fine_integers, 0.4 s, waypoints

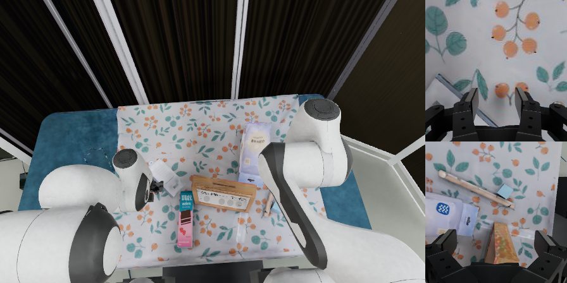R 322 -250 308, -4 -1 -100, -100 1 4, 85. L 372 223 58, 0 0 -100, 2 100 1, 41. Camera 44 -15 1080, 46 -2 -89, -7 -100 -1
32221,-25035,30836,21869,-22119,-348,8490,37232,22266,5834,255,31380,78,4108

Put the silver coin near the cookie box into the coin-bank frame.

32220,-25035,30835,21869,-22119,-349,8489,40956,31594,5937,196,31433,-37,4159
